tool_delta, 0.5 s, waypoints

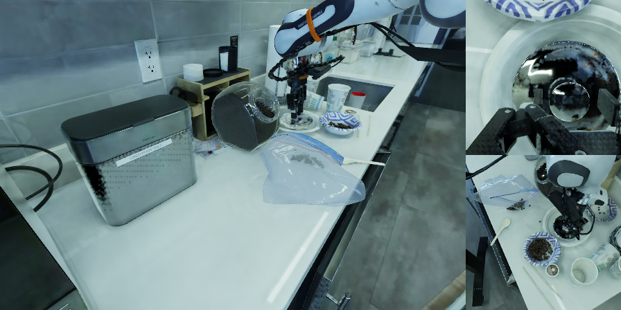R 255 356 836, 15 98 -9, -56 1 -83, 63. Camera 400, 0 55 83, 100 0 0

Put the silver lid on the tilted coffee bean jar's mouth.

R500501500499500500460
